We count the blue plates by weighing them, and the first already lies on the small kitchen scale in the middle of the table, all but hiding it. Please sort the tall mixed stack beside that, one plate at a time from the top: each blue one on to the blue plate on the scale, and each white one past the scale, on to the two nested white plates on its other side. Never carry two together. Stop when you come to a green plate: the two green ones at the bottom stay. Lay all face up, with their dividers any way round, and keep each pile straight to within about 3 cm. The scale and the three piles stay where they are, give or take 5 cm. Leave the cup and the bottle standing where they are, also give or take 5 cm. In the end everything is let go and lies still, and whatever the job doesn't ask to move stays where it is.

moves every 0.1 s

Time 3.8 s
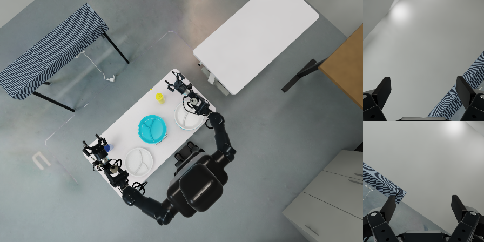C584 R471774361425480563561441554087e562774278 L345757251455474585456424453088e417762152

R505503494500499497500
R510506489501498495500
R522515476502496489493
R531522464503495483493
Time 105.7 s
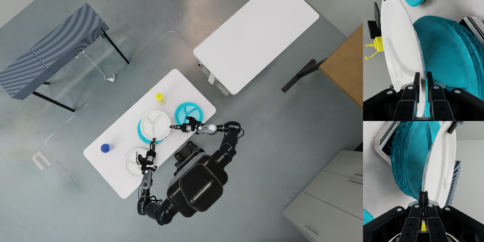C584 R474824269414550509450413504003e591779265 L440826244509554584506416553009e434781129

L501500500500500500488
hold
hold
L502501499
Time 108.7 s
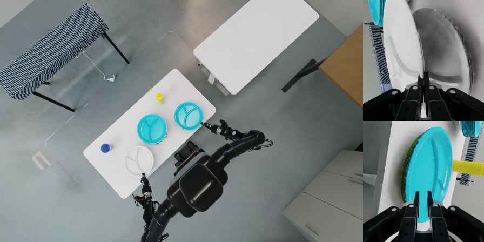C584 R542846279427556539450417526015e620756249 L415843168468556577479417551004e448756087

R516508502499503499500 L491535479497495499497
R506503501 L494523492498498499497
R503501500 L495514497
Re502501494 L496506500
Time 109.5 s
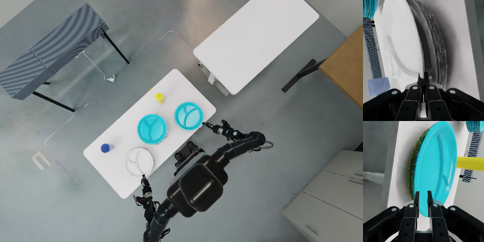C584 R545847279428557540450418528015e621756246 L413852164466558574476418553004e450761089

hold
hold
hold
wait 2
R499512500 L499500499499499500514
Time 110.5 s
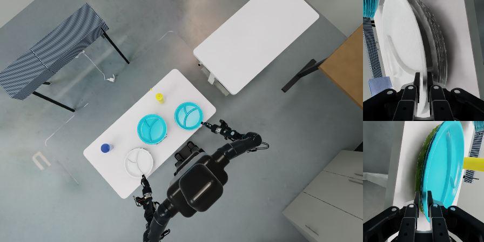C584 R542854280428557540450418528015e619763245 L414851163466558574477418553013e450759088

R495503503 L506489487
R499502501500500500485e500504494 L507478483499499500512
R500501500500500499485e501503493 L508469481499499500510e504465485
R502501501500501499494 L508466484499500499514e503463487
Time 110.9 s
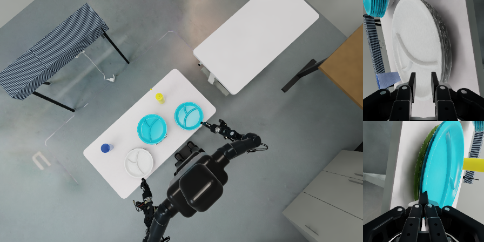C584 R541854281428557540450418527002e618765244 L416841158465557574477418552026e450750084

L508468487499500499509
L506476492499501499508
L504485495
L502493497
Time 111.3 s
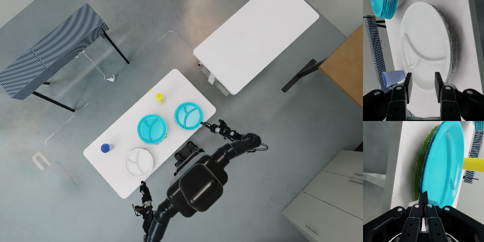C584 R541854281428557540450418527002e618765243 L418832155466558574476418553034e449740082

L501498499e505498498
Le505501498
hold
hold
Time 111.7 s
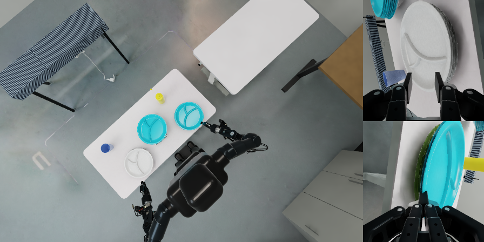C584 R542855281429557540450418528002e618765243 L417832155466558574477419553035e450740082

hold
hold
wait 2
R497491499501499501498
R495483498501499502498
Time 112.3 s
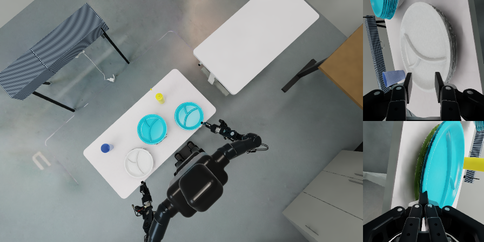C584 R542854281429558541449418527002e619764243 L418832155466558574476419553035e450739082

R481463496502498504498
R470449493502496505498
R456444489501494504498
R451448487501493502498
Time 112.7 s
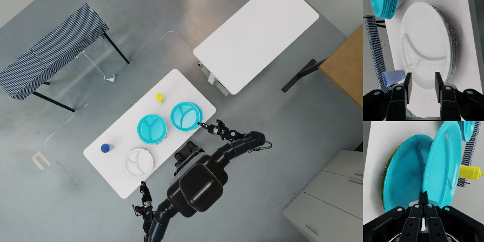C584 R530836277426555538450417524002e620757247 L418832155466558574476419553035e450739082

R438459484501492503498
R431471483501491503498
R425482482500490504498
R423489483501490504498
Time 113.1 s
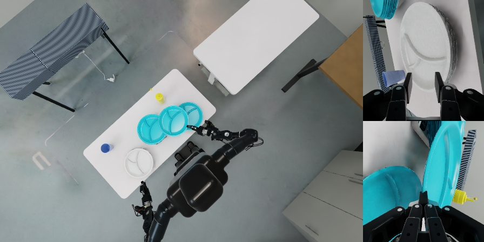C584 R505830270422556529447417518002e612767252 L418832155466558574476419553035e450739082

R423493483501491504498
R424494483501491504498
R427495483501491503498
R429496483501491503498
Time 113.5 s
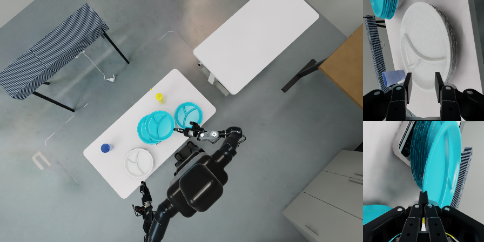C584 R481831265420556521446417513002e595784256 L418832155466558574476419553035e450739082

R443503486500493501498
R457510489500494499498
R476511494500496498498e473503509
R486508497e484499509
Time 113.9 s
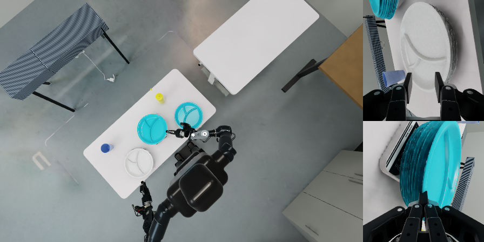C584 R464836260420558514443419509002e578790259 L418832155466558574476419553035e450739082

R493502500
R497499499
R498497499
R498497499
R498497499
R498497499
R498497499
R498497499
R499498499
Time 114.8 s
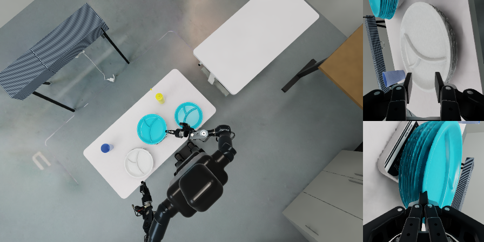C584 R463837260419558514443418509002e577790260 L418832155466558574476419553035e450739082

hold
hold
hold
hold
R500500500500500499514
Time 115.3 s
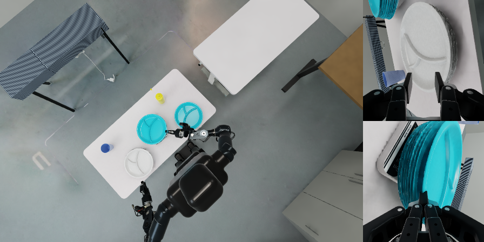C584 R463837260419557514443418509002e577790260 L418832155466558574476419553035e450739082

R500500500500500499509
R500500501500500500506
hold
hold
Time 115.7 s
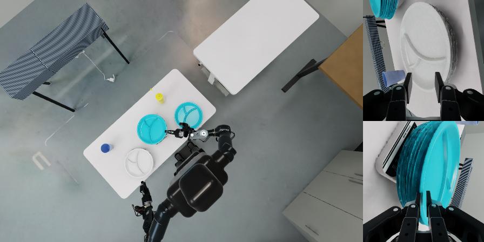C584 R463836260419557513443418508011e577789260 L418832155466558574476419553035e450739082

hold
R503499500
R506496499
R510491499500500500505
R513489499500500500505
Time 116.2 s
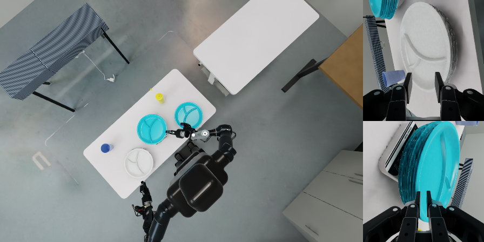C584 R466834260419558513443418508013e580788260 L418832155466558574476419553035e450739082

R524489501500502500507
R534490503500503500505e531482507
R549501509500505500500e543476503
R559511514501507499500
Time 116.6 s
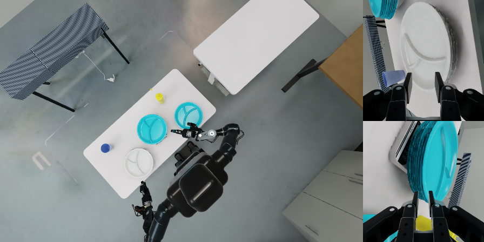C584 R480831262419556518445417511019e593781261 L418832155466558574476419553035e450739082

R566519516500508498496
R565518516500508499500
R566520517500508498495
R566521516499508498500
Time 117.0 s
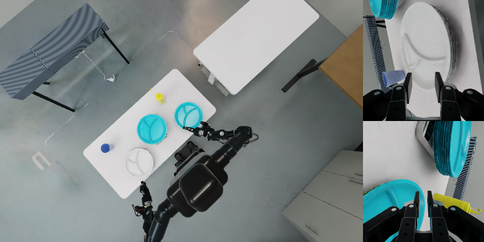C584 R502837268421556526447417517015e608771257 L418832155466558574476419553035e450739082

R566520517500509498500
R566520516500509498500
R562519515500508498500
R559518514500507498500
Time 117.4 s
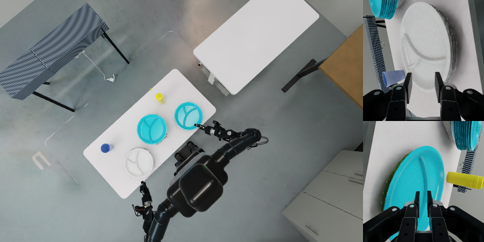C584 R529844276426556536449417524014e617760252 L418832155466558574476419553035e450739082

R548514512500506499500
R540512510500505499500
R525507506500503499500
R517505504
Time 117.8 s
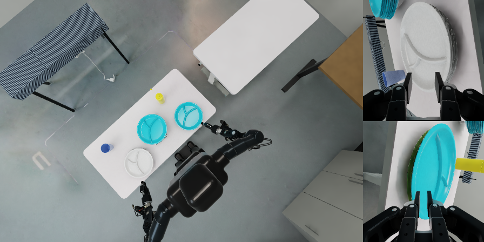C584 R543848279428557540450418527014e619757250 L418832155466558574476419553035e450739082

R507501502
R503501501
hold
hold
R499511501
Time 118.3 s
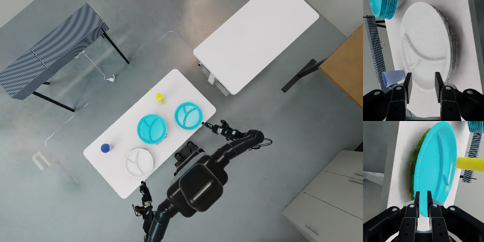C584 R544849279429557541450418527014e619758250 L418832155466558574476419553035e450739082

R498522502
R492520504
R487512506
R490505504
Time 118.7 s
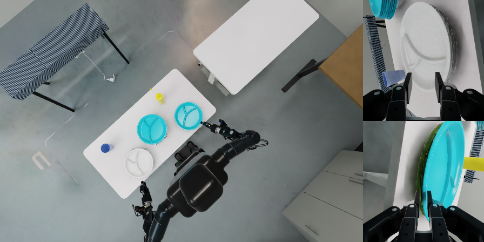C584 R542856281429557541450418527014e617764248 L418832155466558574476419553035e450739082

R495502501e500506493
R498501500499500500486e501504491
R500501500499501500486
R500500499500500500495
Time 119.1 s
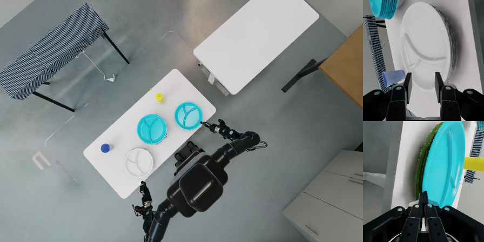C584 R541856282429557541450418527002e617765247 L418832155466558574476419553035e450739082

hold
hold
hold
R497491498501500501498
R494482498501499502498
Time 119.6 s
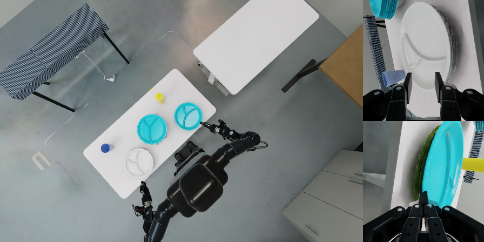C584 R540854280428557540450418527002e618764247 L418832155466558574476419553035e450739082

R484462497502498503498
R477447497502497503498
R466439492501495503498
R462439491501495501499
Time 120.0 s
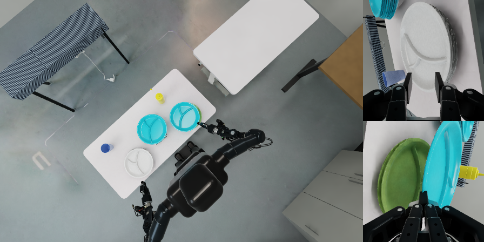C584 R530834278425554538451416524002e619755251 L418832155466558574476419553035e450739082

R449450487501493501498
R439463484501491501498
R430481484501491502498
R426493484501491503498
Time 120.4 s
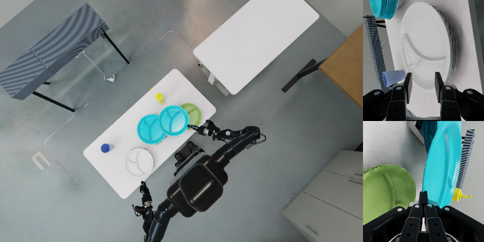C584 R507825271422556529447417518002e613761256 L418832155466558574476419553035e450739082

R424499484500491504498
R423501484501491503498
R426503483501491502499
R428502483500491502499
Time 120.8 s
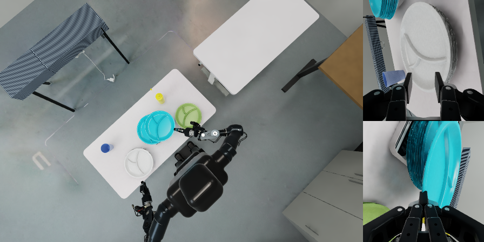C584 R479828264419555519446417511002e593782260 L418832155466558574476419553035e450739082

R443509488500493500499
R456515491500495499499
R476516496500498498499
R488512498500499498499e484500506
